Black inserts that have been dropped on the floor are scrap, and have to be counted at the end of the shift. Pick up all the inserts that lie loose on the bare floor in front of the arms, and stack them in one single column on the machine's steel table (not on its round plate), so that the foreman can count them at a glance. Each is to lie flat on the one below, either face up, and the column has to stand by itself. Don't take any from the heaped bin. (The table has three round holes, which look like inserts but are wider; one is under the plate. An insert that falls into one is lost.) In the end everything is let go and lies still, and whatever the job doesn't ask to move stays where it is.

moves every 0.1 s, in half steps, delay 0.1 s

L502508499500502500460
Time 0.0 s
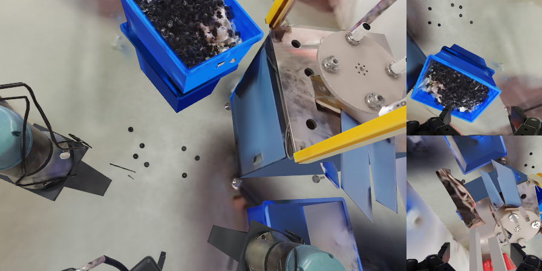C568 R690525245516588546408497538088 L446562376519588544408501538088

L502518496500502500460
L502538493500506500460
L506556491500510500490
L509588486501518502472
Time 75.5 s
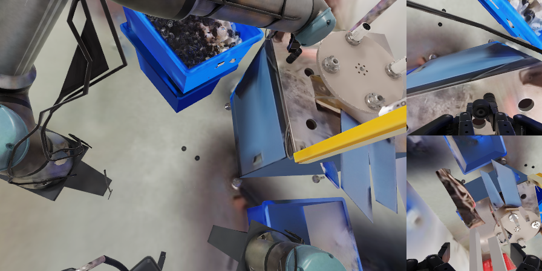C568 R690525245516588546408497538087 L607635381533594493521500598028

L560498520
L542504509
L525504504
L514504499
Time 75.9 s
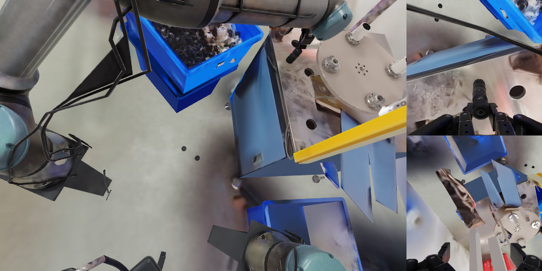C568 R690525245516588546408497538087 L614635383533594493521500598028

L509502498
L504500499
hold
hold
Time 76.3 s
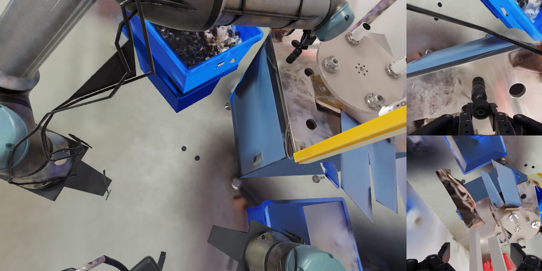C568 R690525245516588546408497538087 L615635383533594493521500598028

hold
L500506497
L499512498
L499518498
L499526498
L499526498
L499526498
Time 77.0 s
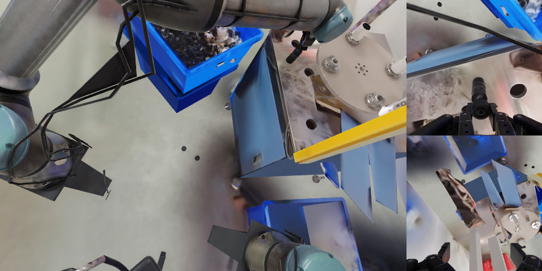C568 R690525245516588546408497538087 L615637383533594493521500598028

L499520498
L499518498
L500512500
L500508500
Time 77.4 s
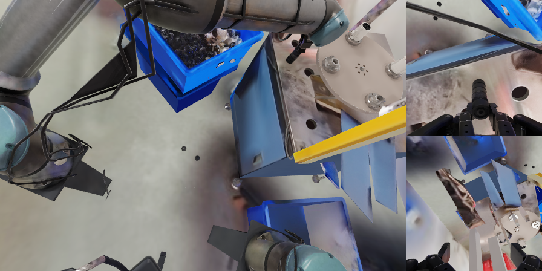C568 R690525245516588546408497538087 L615639383533594493521500598028

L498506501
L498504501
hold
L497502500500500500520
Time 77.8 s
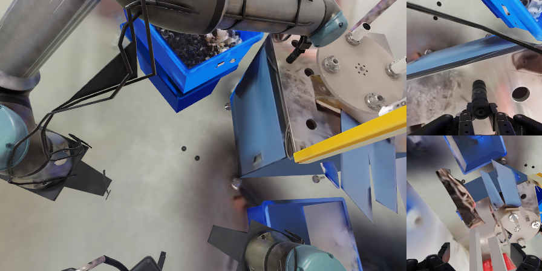C568 R690525245516588546408497538087 L615640383533594493521500598028

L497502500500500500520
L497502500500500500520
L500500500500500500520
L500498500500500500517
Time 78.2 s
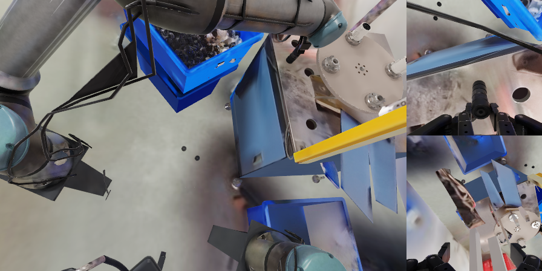C568 R690525245516588546408497538087 L615640383533594493521500598045

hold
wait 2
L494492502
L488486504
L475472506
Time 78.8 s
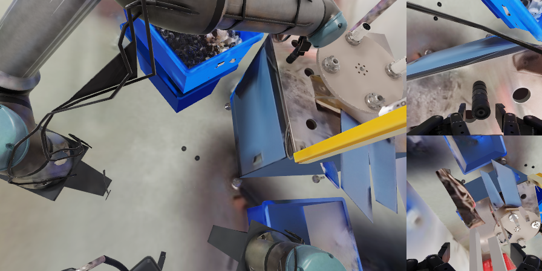C568 R690525245516588546408497538087 L615640383533594492521501598048

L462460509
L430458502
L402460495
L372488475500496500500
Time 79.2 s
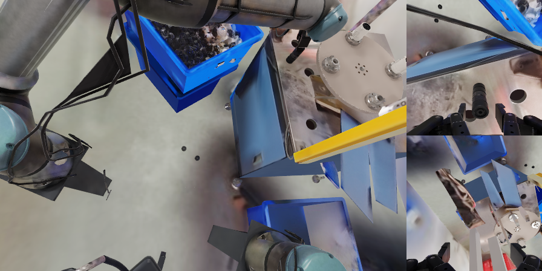C568 R690525245516588546408497538087 L610636383533594493521500598048

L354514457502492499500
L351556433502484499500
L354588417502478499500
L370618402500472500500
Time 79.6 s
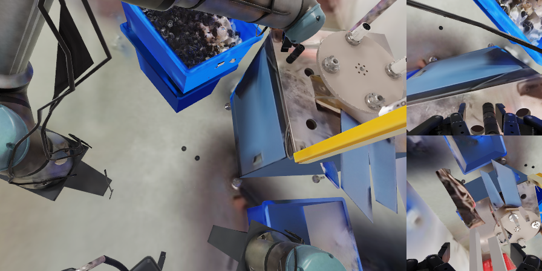C568 R690525245516588546408497538087 L592638378533594494517500599048

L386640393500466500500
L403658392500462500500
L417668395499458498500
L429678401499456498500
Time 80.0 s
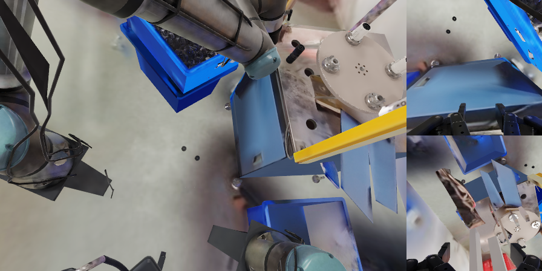C568 R690525245516588546408497538087 L581653367534594498505500600048

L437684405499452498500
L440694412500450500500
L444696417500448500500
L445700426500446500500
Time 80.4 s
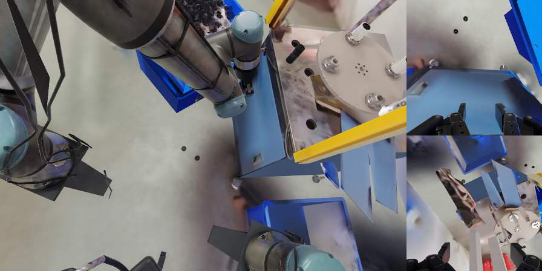C568 R690525245516588546408497538087 L572678354534594506482500598048

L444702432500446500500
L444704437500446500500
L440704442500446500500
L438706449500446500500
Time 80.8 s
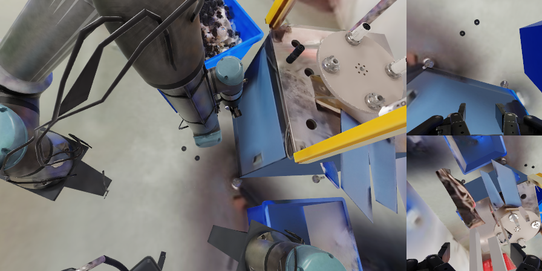C568 R690525245516588546408497538087 L566702346532594513461500592048

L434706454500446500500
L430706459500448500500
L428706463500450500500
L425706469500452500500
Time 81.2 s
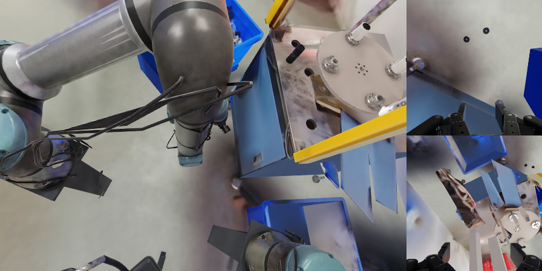C568 R690525245516588546408497538087 L560724342528594519444500583048

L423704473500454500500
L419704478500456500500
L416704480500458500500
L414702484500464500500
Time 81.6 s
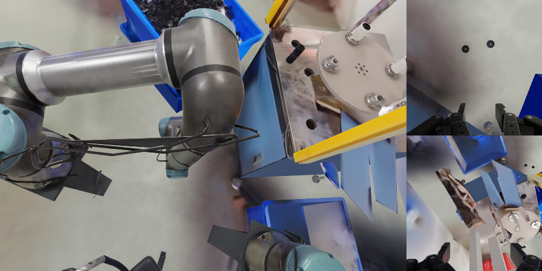C568 R690525245516588546408497538087 L550751338523594525427500568048

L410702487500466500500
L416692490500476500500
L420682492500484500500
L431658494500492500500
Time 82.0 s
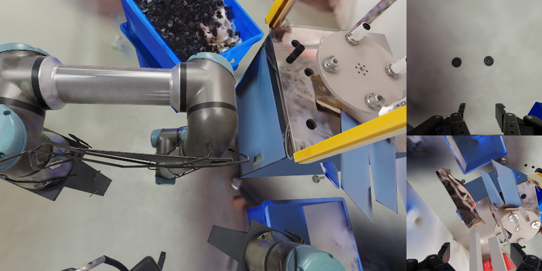C568 R690525245516588546408497538087 L540775336520594527419500559048

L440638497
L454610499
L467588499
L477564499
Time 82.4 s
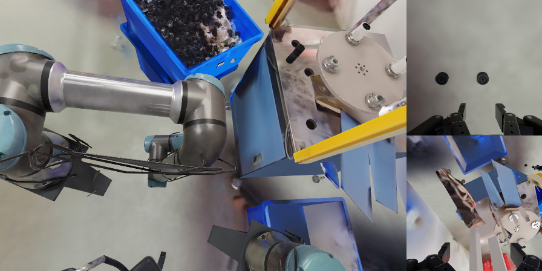C568 R690525245516588546408497538087 L534790336519594528418500557048

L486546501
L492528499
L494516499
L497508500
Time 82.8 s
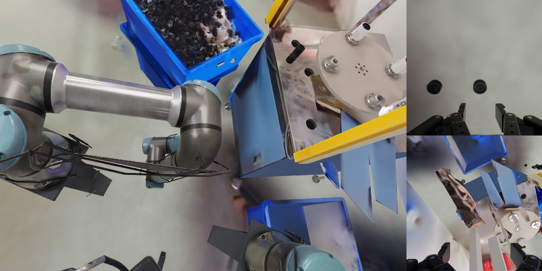C568 R690525245516588546408497538087 L532796336519594528418500557048

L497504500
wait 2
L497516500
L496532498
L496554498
